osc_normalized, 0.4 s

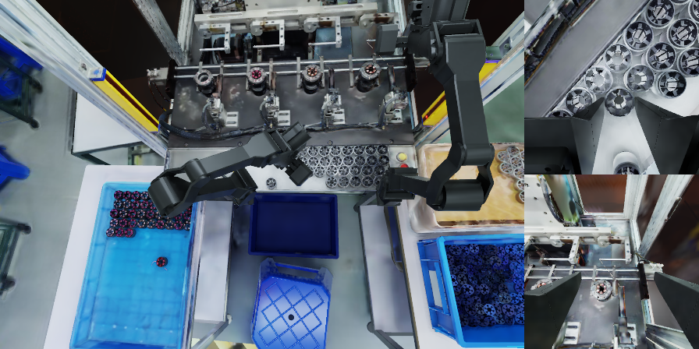R 349 -219 416, 77 2 -64, 2 -100 -1, 86. L 110 76 159, 21 -22 -95, -73 -68 -1, 31. Camera -187 64 1022, 28 11 -95, 3 -99 -11

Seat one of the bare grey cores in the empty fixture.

[0.000, 0.000, 0.000, 0.000, 0.000, 0.000, -1.00, 0.003, -0.008, 0.151, 0.000, 0.000, 0.000, 1.00]
